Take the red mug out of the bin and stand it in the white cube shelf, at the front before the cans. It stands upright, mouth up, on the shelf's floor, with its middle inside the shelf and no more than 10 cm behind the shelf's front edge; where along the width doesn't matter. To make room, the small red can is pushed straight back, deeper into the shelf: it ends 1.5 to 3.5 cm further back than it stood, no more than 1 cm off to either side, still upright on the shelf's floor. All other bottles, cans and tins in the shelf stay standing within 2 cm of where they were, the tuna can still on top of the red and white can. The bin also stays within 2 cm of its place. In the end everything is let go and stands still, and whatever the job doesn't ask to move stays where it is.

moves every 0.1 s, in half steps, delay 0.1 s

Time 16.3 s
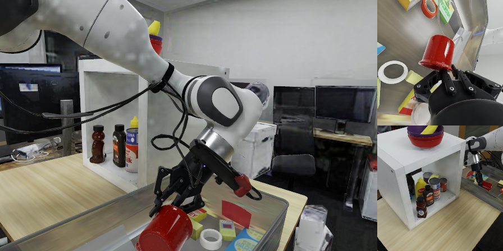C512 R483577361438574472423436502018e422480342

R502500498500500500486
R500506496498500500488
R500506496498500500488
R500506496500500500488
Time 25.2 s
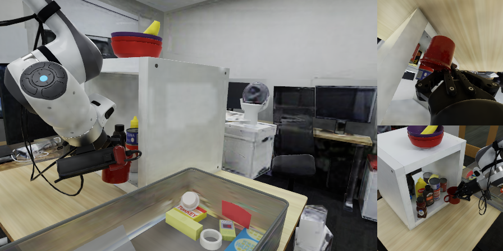C512 R439562411498563577405523479012e367437324

R532508544512494493490
R530506542510494495490
R526502541510494495490
R524502539508494496490
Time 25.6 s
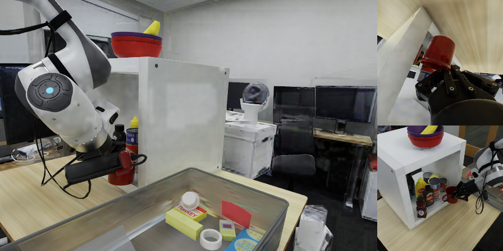C512 R442564413500561579406526479012e372438327

R524504539508494496490
R524504539508494496490
R522504537508494498490
R520502533506494498490
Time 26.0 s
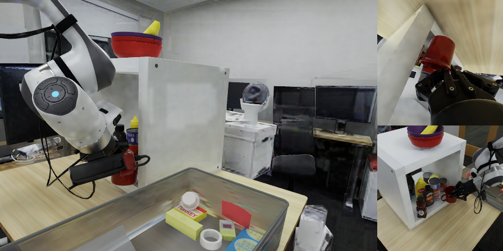C512 R443565415500561579406527479012e374439329

R516500529506494498490
R514498527506494498490
R513496525506494496490
R511496525506494496490
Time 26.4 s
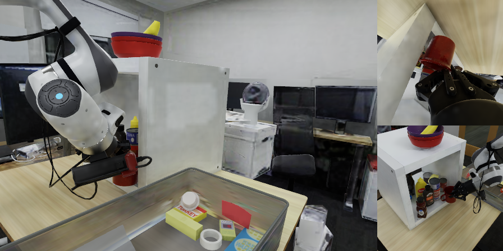C512 R444566416500561579406526479012e375439330

R511496525506494496490
R511496525506494498490
R513496523506494498490
R513496523506494498490
R513496523506494498490
R511496523506494498490
R511496523506494498490
R511498521506494498490
R509498518506494498490
R507498516504496498490
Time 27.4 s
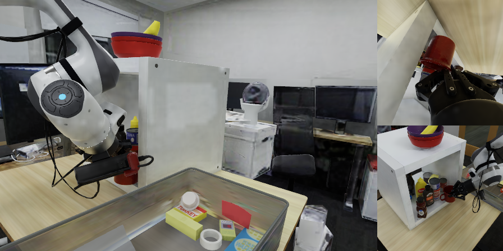C512 R445565417499560580406527479012e376439330

R507498516504496498490
R507498516504496498490
R507498516504496498490
R507498516504496498490
R507498516504496498490
R507498516504496498490
R505498512
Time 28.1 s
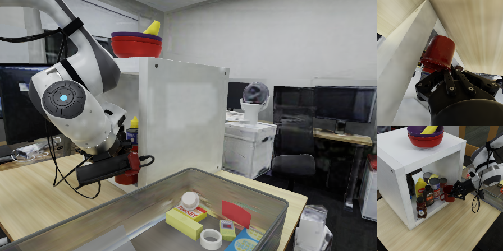C512 R445565418499559580406527478012e376440330

R504500508
R502500504
hold
hold
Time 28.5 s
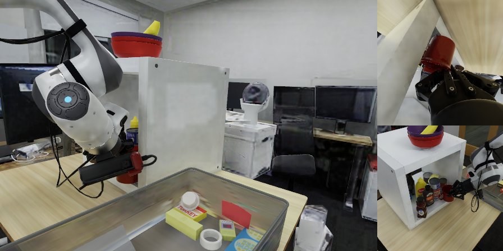C512 R445565419498559581407528478012e377440331

hold
hold
R500500500500500500515
R500500500500500500515
R500500500500500500515
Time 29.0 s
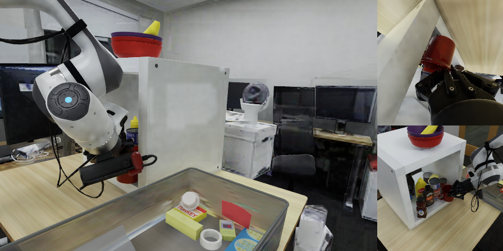C512 R446565419498559581407528478017e377440331

R500500500500500500506
hold
R498504498
R498504498
R498504498
R498504498
R498504498
R498504498
R493486488
R491468478
R484448467498500502500
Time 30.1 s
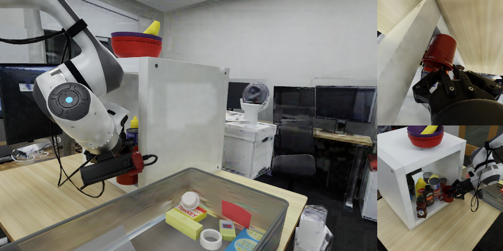C512 R446565419499558581407528478028e376440330

R474430455496500502500
R457416442490500509529
R444410433487500513529
R432408424481500519540
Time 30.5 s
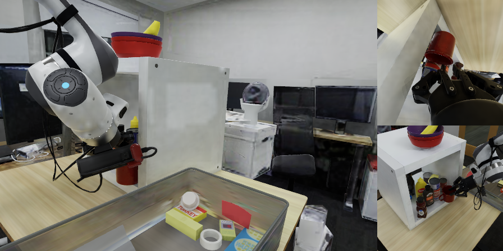C512 R445558415497560580406527477036e371438326

R425412418477502523540
R438434433481502517538
R457458450489504511528
R472482465492504506518
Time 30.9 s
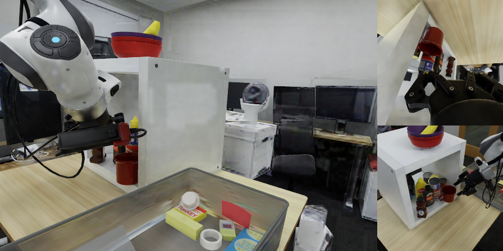C512 R438547408491566575405517474075e359435317

R482496473494502504508
R489500477494500502500
R491498480494500502500
R493496480494500502500
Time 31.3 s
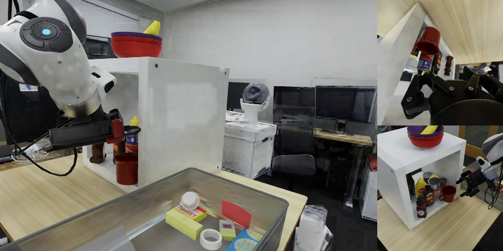C512 R436546407491566574404516475088e355435315

R493496482494502502500
R493496482
R493496482
R493496482
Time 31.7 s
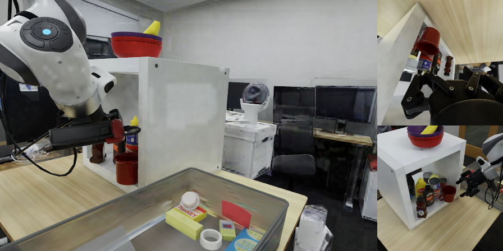C512 R436546406491566574404515475088e355435315

R495496482
R495494484
R495492488
R494494492
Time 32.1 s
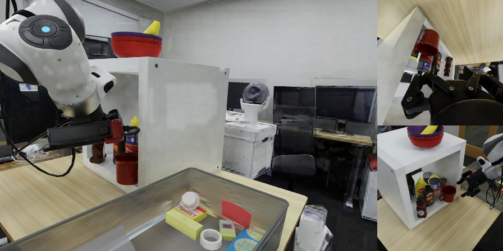C512 R436546405491567573404514475088e355435314

R494496494
R494496496
R494498496
R496496496
R496496496
R496496496
R496496496
R496496496
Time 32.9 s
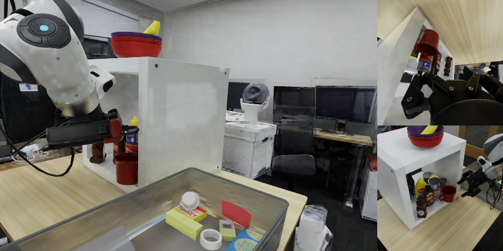C512 R435546405491568573404514475088e354435314

R496496496
R496498498
hold
hold
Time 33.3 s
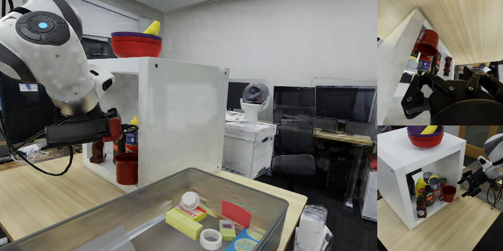C512 R435546404491568573404514475088e353435313

hold
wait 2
R494530502500504506500
R490560503499510512500
R488578505499514514500
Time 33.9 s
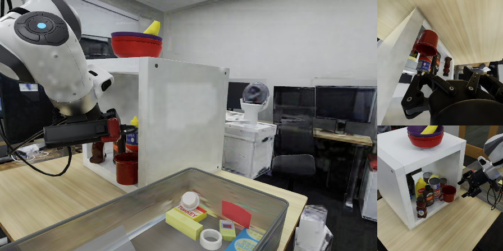C512 R434547404491568573404513476088e353435314

R490596509499516516500
R495606510497518514500
R497606512497516512500
R499610512495516512500
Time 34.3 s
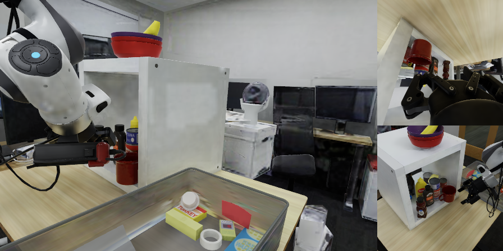C512 R430557403489567574401503483088e359435318

R501608514495516512500
R503604514495516510500
R511578513496512504500
R525564523496508500500
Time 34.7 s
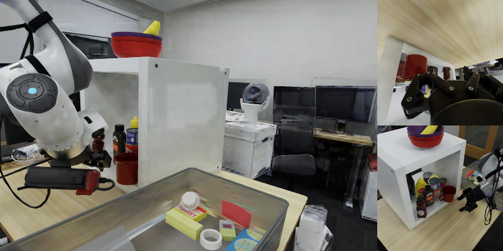C512 R427570404489567574401493491088e367436324

R538550528496504496500
R544546532498504494500
R540542530498502494500
R537538526496502494500
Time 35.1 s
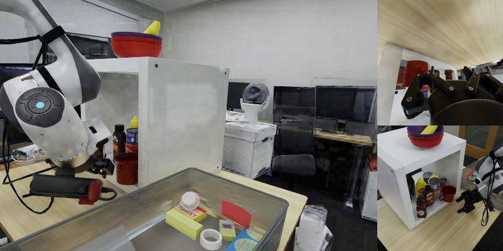C512 R429575406489566574401491493088e373438328

R533532524496502494500
R533528524496502494500
R529524518496502494500
R527524519496502494500
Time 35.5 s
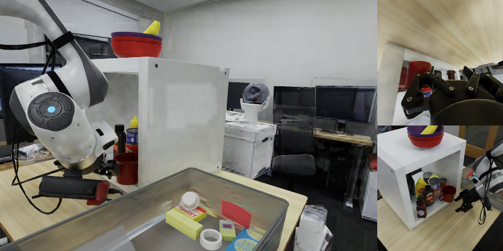C512 R432576408489566574401491493088e376439330

R527524519496502494500
R529524518496502494500
R527526517496502494500
R523526513494502496500
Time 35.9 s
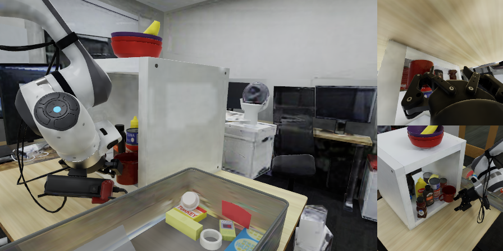C512 R434576410489566575401492492088e377440331

R519526509494502496500
R516526507494502496500
R514524507494502496500
R514524507494502496500
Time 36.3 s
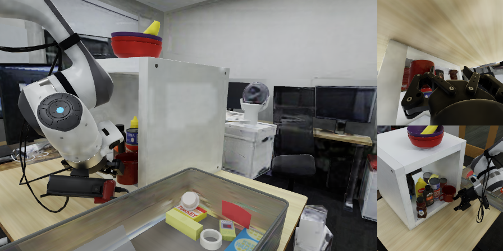C512 R435576410489566574401492492088e378440332

R514524507494502496500
R514524507494502496500
R514524507494502496500
R512520507
R510514507
R508508504
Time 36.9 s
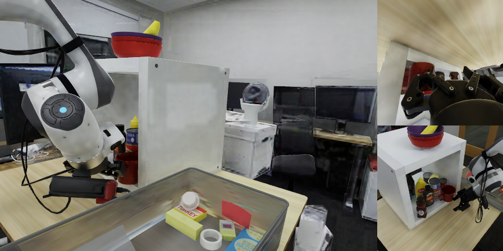C512 R435579411490568572401493492088e379441333

R508502500
R506500500
R506498498
R506498498
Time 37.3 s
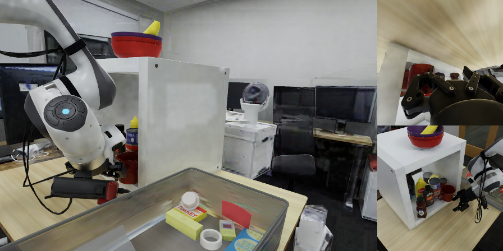C512 R436579411490568572401493493088e380442334

R506498498
R506498498
R506498498
R504498498
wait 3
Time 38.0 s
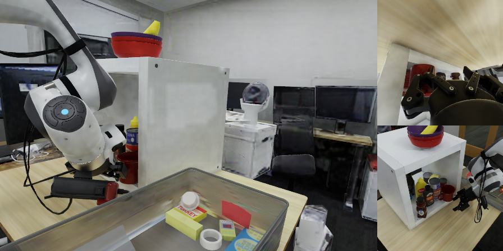C512 R436579411491568573400493494088e380441334

hold
R483490485
R464482470
R452452459
R441422451
R439392449
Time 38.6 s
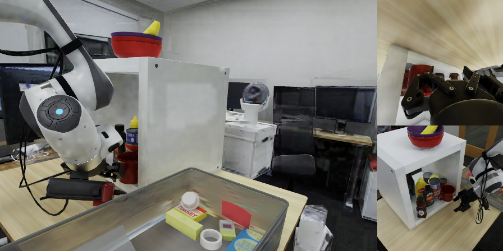C512 R434578409491568572400493494088e377440332

R437374449
R446400459
R454432466
R463468474
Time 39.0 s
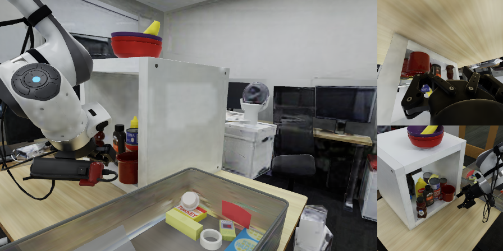C512 R430563405493567573400496494088e364436322

R471490478
R477498481
R479498485
R481498487
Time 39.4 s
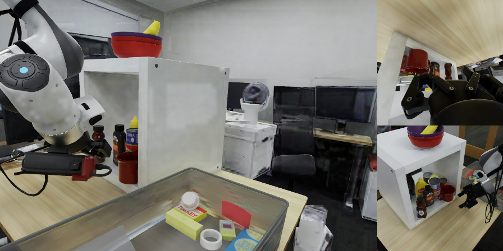C512 R428562404493567574400496494088e360435319

R481496487
R481496487
R481496487
R481496487
R481496487
R483494489
R488492493
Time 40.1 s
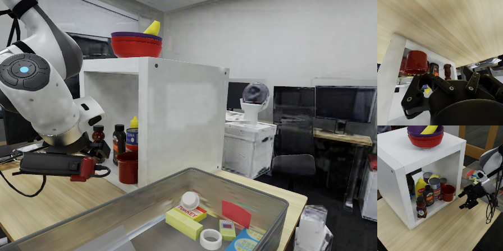C512 R427562403492568572400494494088e359435318

R492492496
R496494498
hold
hold
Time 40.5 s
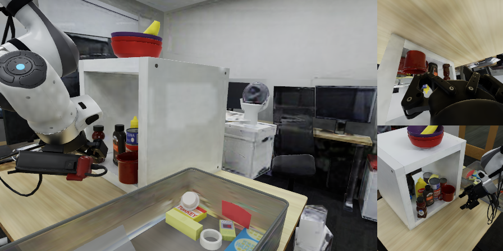C512 R426561402491568572400494494088e358435317

hold
hold
hold
hold
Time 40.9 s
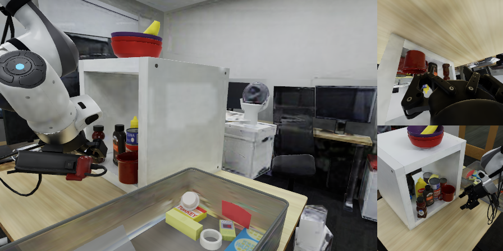C512 R426561402491568573400493494088e358435317

hold
hold
hold
hold
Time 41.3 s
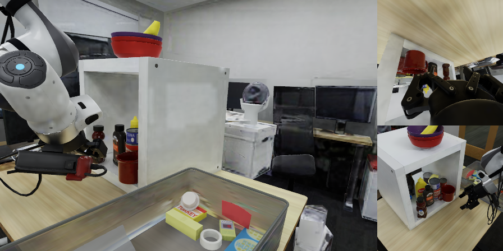C512 R426561402491568573400493494088e358435317

hold
hold
hold
hold
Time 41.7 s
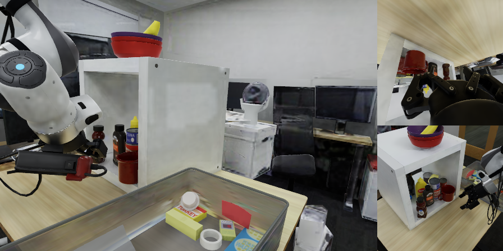C512 R426561402491568573400493494088e358435317

done
